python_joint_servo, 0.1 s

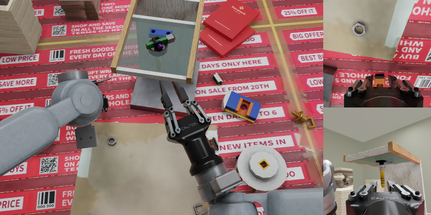R joints 6 43 -75 120 41 27 67, 533 -33 245, 91 31 27, 33 -94 -2, 24. L joints -24 -52 67 -88 46 -22 59, 639 154 14, 50 3 -87, -6 100 0, 35. Camera 126 24 840, 51 -6 -86, -11 -99 0
right.servo_j([0.109, 0.742, -1.303, 2.091, 0.720, 0.470, 1.163])
right.gripper.move(0.024)
left.servo_j([-0.419, -0.915, 1.165, -1.536, 0.801, -0.387, 1.034])
left.gripper.move(0.035)

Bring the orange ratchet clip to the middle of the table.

left.servo_j([-0.419, -0.916, 1.166, -1.536, 0.802, -0.387, 1.033])
